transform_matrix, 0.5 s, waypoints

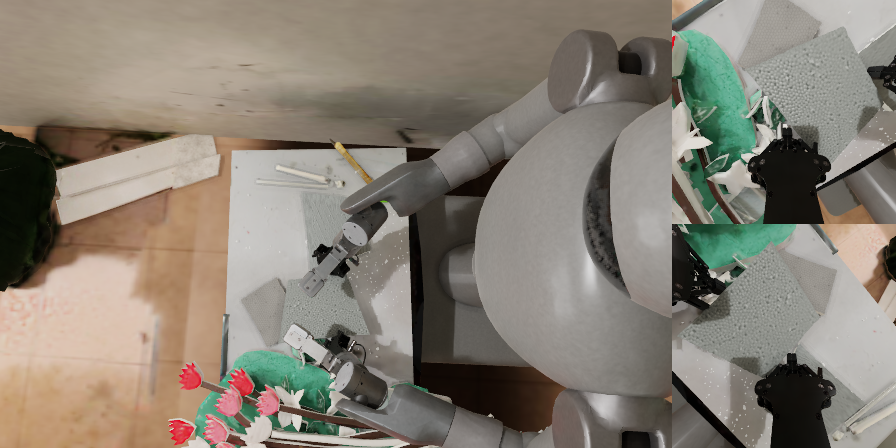R 376 12 56, 33 34 -88, 78 -62 6, 0. L 355 183 56, 26 -21 -94, -48 -87 6, 0. Camera 343 85 1283, 1 -15 -99, -100 -5 0
right matrix: 0.525 0.784 0.331 0.376 0.710 -0.618 0.337 0.012 0.469 0.059 -0.881 0.056; gripper: 0.000
left matrix: 0.836 -0.481 0.263 0.355 -0.439 -0.875 -0.207 0.183 0.330 0.058 -0.942 0.056; gripper: 0.000

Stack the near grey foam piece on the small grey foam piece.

right matrix: 0.559 0.747 0.361 0.504 0.673 -0.662 0.330 0.017 0.485 0.059 -0.872 0.054
left matrix: 0.880 -0.372 0.297 0.455 -0.325 -0.925 -0.195 0.166 0.347 0.076 -0.935 0.052
